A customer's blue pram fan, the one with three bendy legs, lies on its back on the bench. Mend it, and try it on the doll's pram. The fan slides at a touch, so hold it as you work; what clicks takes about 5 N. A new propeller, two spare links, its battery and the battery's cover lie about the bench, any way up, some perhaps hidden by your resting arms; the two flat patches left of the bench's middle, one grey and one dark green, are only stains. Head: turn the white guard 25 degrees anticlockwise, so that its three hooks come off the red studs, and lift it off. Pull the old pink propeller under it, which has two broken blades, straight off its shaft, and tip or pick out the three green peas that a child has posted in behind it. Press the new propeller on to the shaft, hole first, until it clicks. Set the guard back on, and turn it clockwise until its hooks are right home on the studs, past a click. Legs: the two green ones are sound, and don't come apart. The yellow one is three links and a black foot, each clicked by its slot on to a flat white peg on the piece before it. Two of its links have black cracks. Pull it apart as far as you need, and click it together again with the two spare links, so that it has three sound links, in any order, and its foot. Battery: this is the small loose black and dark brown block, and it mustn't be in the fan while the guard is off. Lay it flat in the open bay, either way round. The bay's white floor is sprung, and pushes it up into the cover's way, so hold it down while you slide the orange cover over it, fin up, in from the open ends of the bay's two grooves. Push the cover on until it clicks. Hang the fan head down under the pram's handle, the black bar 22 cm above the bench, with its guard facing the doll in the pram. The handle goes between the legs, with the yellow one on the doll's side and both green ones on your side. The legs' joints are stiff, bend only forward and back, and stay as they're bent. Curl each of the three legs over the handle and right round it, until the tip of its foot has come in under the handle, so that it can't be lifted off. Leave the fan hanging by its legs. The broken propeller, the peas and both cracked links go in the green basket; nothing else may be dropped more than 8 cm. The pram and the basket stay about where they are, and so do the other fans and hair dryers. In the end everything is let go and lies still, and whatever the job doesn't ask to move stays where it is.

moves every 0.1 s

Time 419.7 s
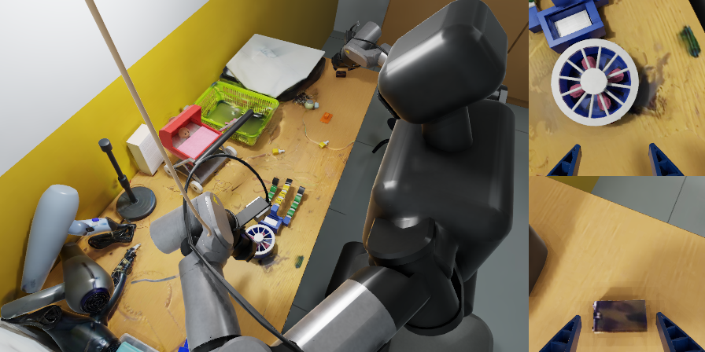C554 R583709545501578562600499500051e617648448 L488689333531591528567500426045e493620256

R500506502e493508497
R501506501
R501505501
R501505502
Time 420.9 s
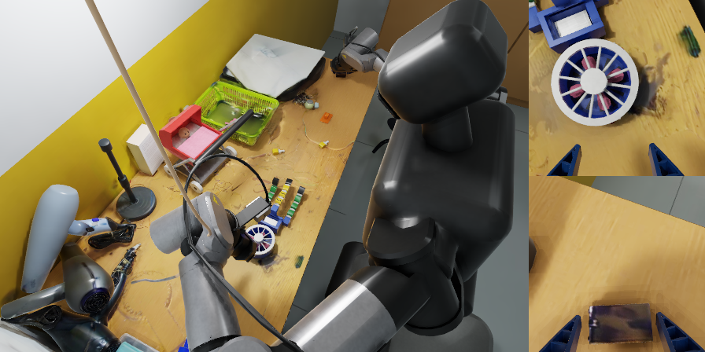C554 R583714547502578562600500497046e613651447 L488689333531591528567500426045e493620256

R501502500499501500460e496503499
R500501500500500500460
R500501500500500501460
R500501500500500500460
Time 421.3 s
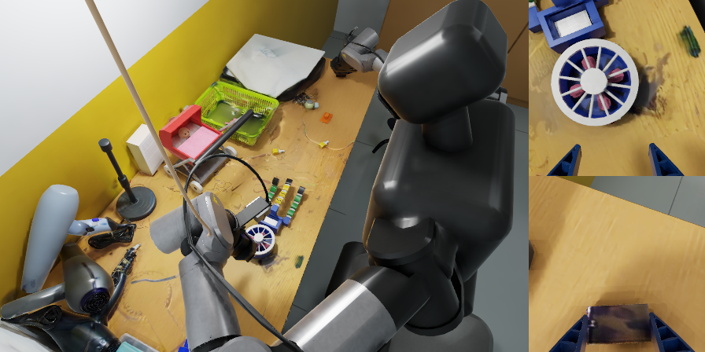C554 R583714547502578562600500497041e612651447 L488689333531591528567500426045e493620256

hold
hold
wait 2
R500479499
R500458499
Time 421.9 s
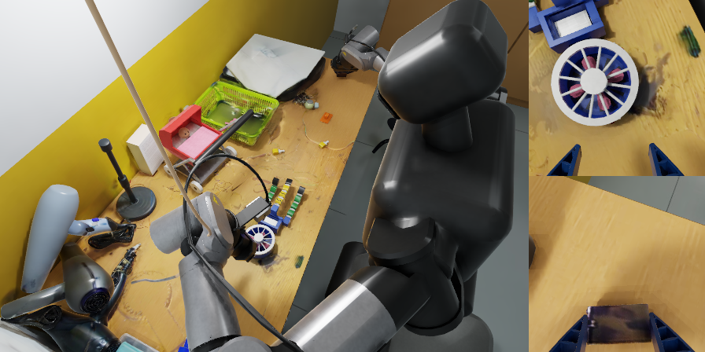C554 R583710546503579561600500496041e613650447 L488689333531591528567500426045e493620256

R500464505
R500487504
hold
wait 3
R498498495500498500490
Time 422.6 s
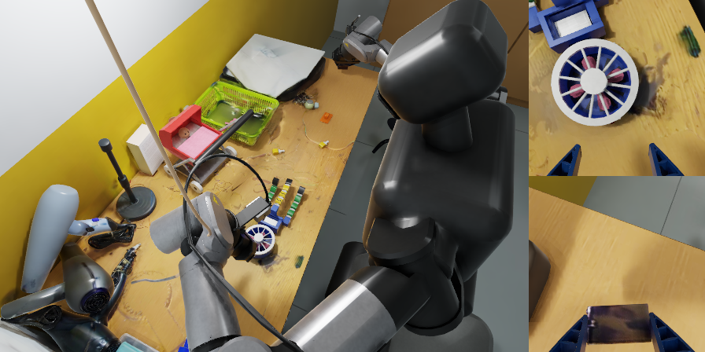C554 R583704546502579562600500497041e616648448 L488689333531591528567500426045e493620256

R495498489500495500490
R494498487500494500490
R495499486500494500490
R495499487500495500490
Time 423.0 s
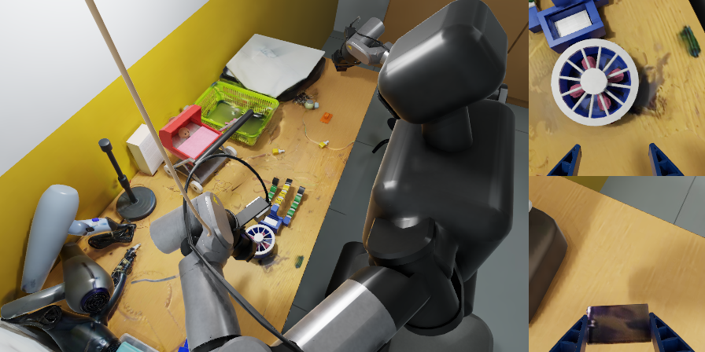C554 R581703541497579562600500505041e621650446 L488689333531591528567500426045e493620256

R495499487500495500490
R494499487500494500490
R494499487500494500490
R494499486500495500490
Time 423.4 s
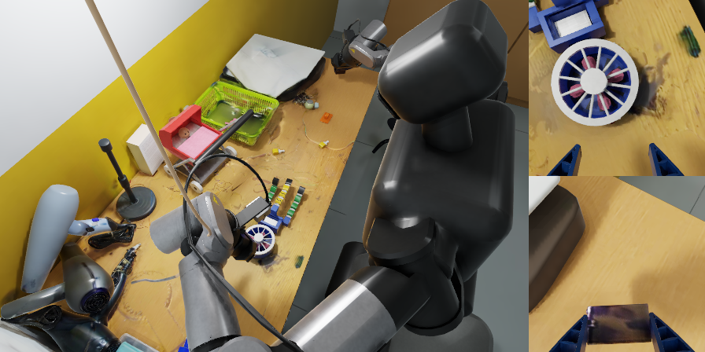C554 R578703536492579561599500513041e625651444 L488689333531591528567500426045e493620256

R494498486500495500490
R494498486500494500490
R494499487500494500490
R495499487500495500490
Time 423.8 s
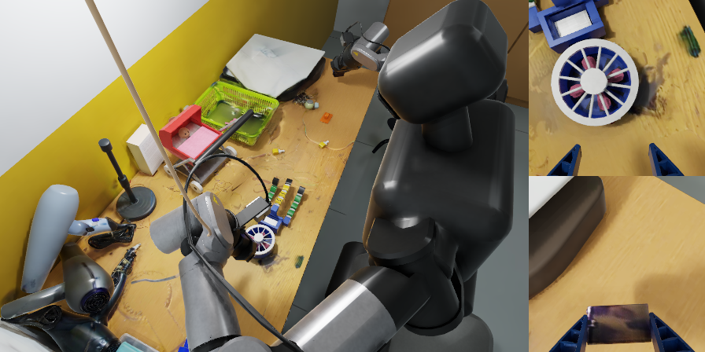C554 R576702530487579560598500521041e629651442 L488689333531591528567500426045e493620256

R494499486500495500490e513495497
R494498486500494500490e513493497
R495498487501494500490
R495498488501494500490
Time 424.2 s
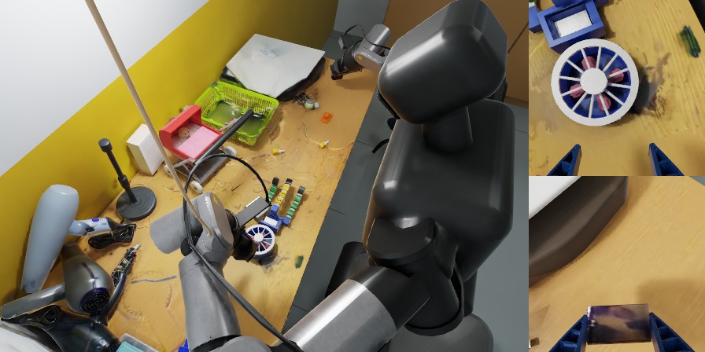C554 R573701525482579559596500529041e633650440 L488689333531591528567500426045e493620256

R494498487500494500490
R494498487500495500490
R494498487500495500490
R494498486500494500490
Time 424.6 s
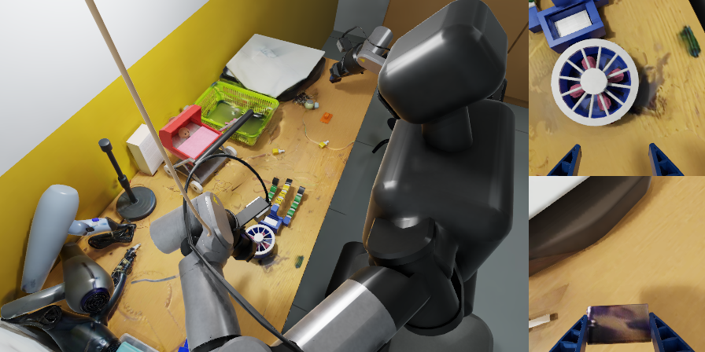C554 R571701519478579558593500537041e636650439 L488689333531591528567500426045e493620256

R494498486500494501490
R494499486500495501490e509494498
R494498487500495500490e508493499
R494498487500494499490
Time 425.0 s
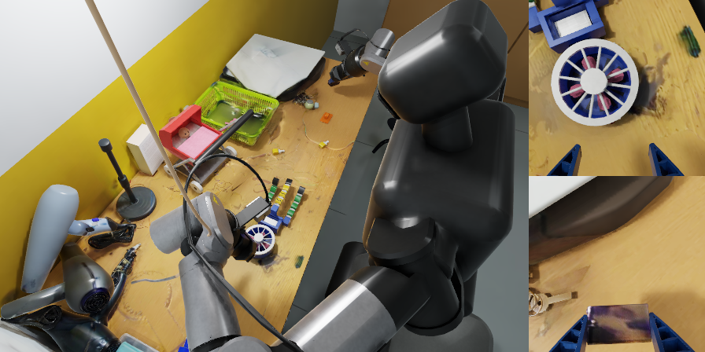C554 R568700513473579555590500544041e639648437 L488689333531591528567500426045e493620256

R493498487500494500490
R494497487501494500490
R494497487501494500490
R494498486500495501490
